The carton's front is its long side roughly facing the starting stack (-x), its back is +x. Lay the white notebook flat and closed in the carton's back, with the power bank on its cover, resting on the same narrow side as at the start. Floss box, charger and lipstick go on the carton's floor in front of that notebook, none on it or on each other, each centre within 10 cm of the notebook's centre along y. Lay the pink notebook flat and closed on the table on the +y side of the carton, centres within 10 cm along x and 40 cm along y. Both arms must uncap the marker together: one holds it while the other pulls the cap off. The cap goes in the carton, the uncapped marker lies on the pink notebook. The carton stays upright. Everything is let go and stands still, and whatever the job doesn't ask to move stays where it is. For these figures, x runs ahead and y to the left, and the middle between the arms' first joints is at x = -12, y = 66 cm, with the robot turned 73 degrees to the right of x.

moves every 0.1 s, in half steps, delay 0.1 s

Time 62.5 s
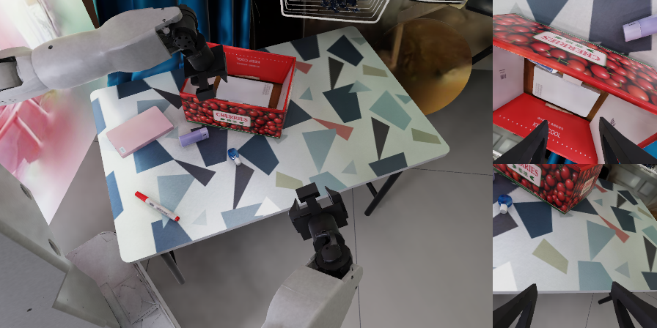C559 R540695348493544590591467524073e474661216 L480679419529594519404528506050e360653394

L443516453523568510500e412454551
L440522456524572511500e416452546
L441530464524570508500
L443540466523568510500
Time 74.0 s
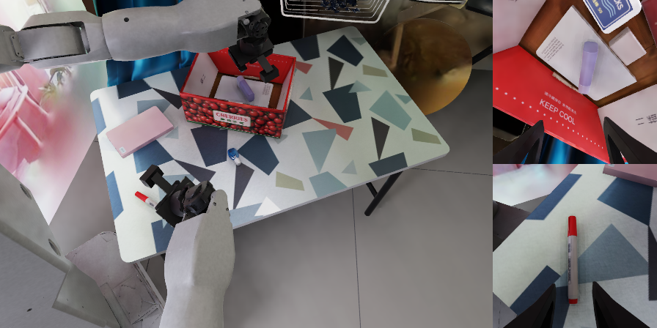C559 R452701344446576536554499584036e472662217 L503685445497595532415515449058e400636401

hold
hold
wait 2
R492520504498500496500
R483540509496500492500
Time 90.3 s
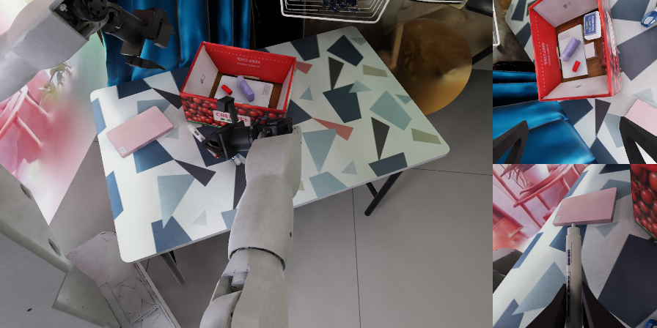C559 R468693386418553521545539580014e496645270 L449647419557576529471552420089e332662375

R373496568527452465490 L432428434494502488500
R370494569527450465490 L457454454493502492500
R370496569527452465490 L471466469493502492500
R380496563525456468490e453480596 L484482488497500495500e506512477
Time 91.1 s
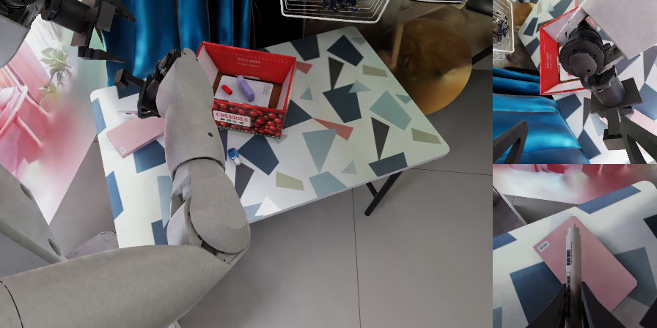C559 R427693407440580500500500600014e483638301 L438634409564572525475551417089e327665365

R475550509515480497490
R479566501514482498490
R475572496513482500490 Le511506493
R478566496509484502490 Le512506491
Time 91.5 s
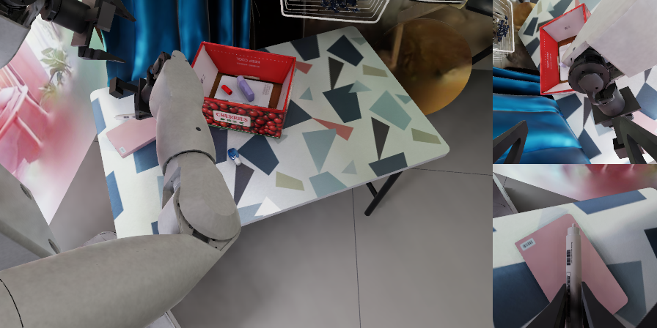C559 R425703410442582503488488598014e479639304 L438634409564573525475551418089e327665365

R478552498508488503490
R483536499506492502490
R490528497
R494522498
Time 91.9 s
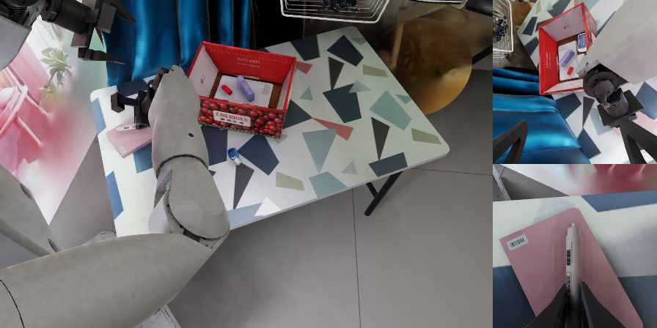C559 R423711410441581502482484597014e475641305 L438634409564573525475551418089e328666364

R494516498
R492512497
R491512495
R492510497500498500523
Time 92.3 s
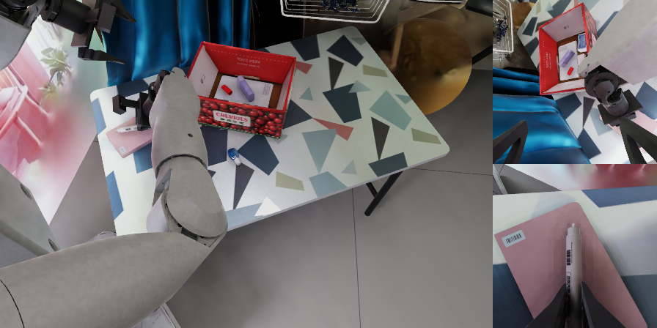C559 R423712410441581503482484597014e475641305 L438634408564573525475551418089e328666364

R492506497500498500523
R492504497502498501519
R492504497
R495506496
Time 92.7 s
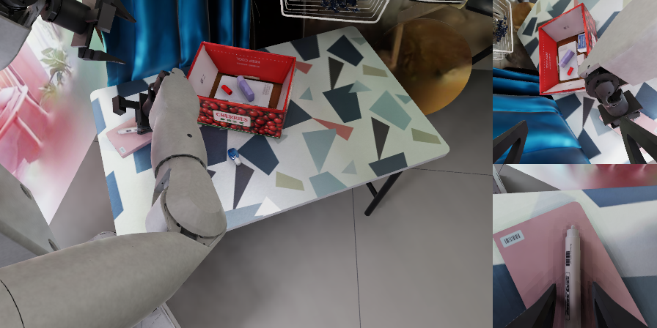C559 R423713410441581503482483597035e474641305 L438634408564573525475551418089e328666364

R498504496
hold
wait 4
R503482500
R506464499
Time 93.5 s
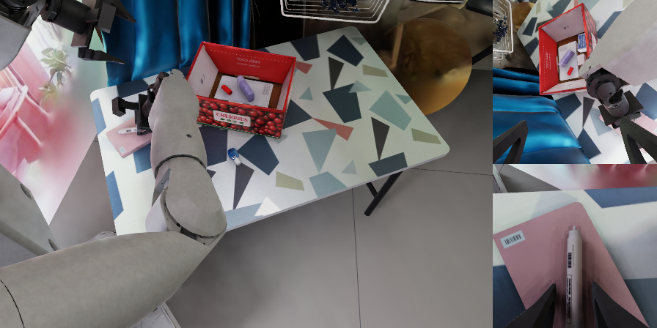C559 R422713410441581503481483597035e475641305 L438634408564573525475551418089e328666364

R511432506498502503500
R524412511498504503500
R529392535499510507533
R526384548501512508533
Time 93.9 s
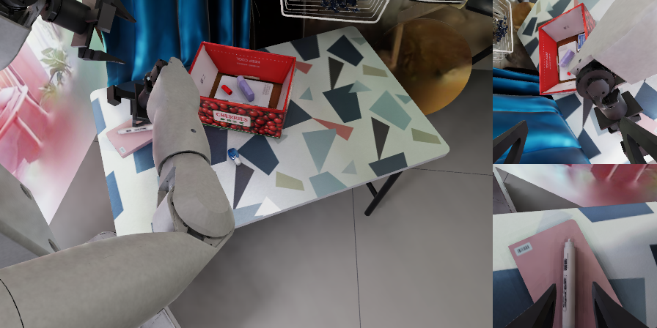C559 R423698412438579503483484597047e478638306 L438634408564573525475551418089e328666364

R516398551503512510540
R510412549503510510526
R500434538501508508515
R496450528499506507500
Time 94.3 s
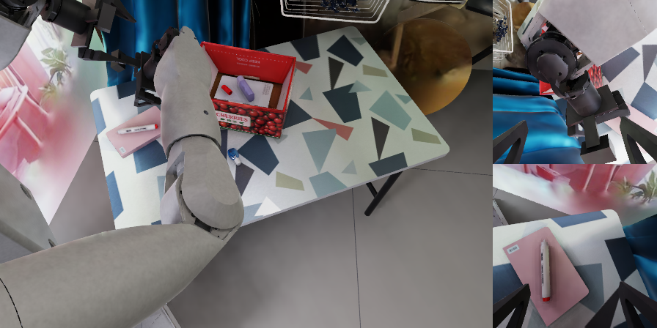C559 R427680421434574510493481598089e481633308 L438634408564573525475551418089e328666364

R500474513
R502492504
hold
hold
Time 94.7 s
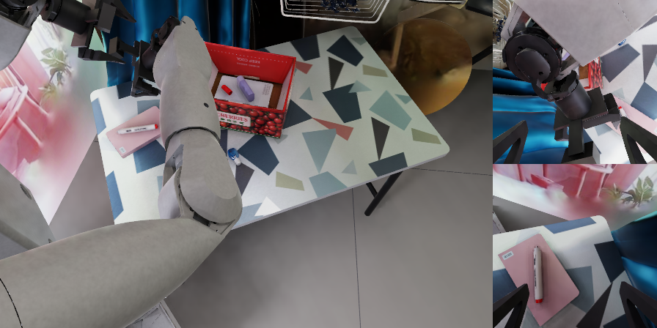C559 R427678423433573511494481598089e481632310 L438634408564573525475551418089e328666364

hold
hold
hold
hold
hold
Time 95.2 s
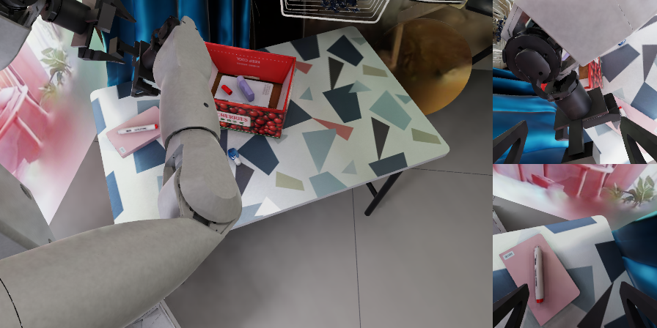C559 R426678423433574510494481598089e480632310 L438634408564573525475551418089e328666364

hold
hold
hold
hold
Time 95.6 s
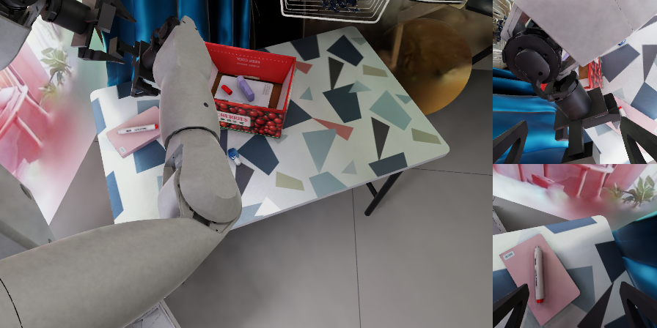C559 R426678423433574510494481598089e480632310 L438634408564573525475551418089e328666364

hold
hold
hold
hold
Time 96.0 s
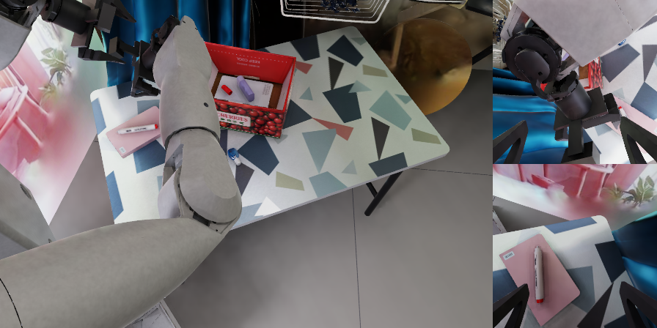C559 R426678423433574510494481598089e480632310 L438634408564573525475551418089e328666364

hold
hold
hold
hold
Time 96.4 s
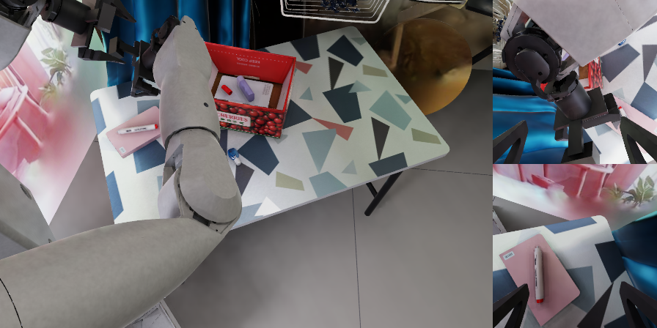C559 R426678423433574510494481598089e480632310 L438634408564573525475551418089e328666364

done
